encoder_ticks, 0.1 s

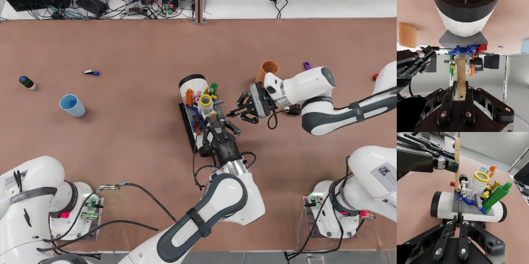R joints -57 55 79 -152 -70 171 -33, 309 -128 191, -2 73 -69, 93 27 26, 11. L joints -149 75 76 -103 11 115 72, 245 -37 287, 95 30 -12, -30 95 -6, 24. Camera -87 14 1038, 35 0 -94, -1 -100 0
1394,2670,2952,315,1255,3993,1673,11,350,2904,2912,875,2177,3351,2871,24

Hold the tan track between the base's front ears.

1393,2670,2952,314,1255,3991,1672,0,345,2898,2896,846,2192,3387,2887,0
